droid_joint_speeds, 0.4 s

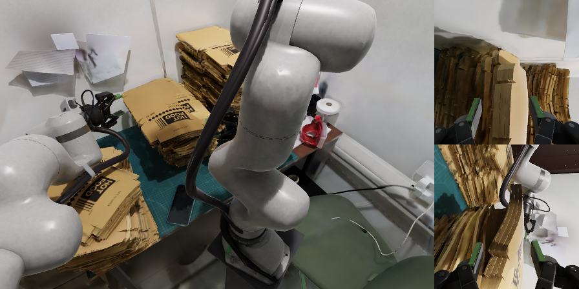R joints -97 2 21 -152 58 84 116, 282 -476 224, 70 70 -13, 11 8 99, 69. L joints -42 62 6 -55 -106 138 28, 660 -377 222, 17 -96 -22, 2 -22 98, 68. Camera -122 4 795, 42 -55 -72, -79 -61 0

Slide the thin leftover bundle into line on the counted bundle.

[-0.03, -0.02, -0.03, -0.03, -0.06, -0.03, -0.04, 0.25, 0.04, -0.05, -0.01, -0.08, -0.01, -0.05, 0.05, 0.25]
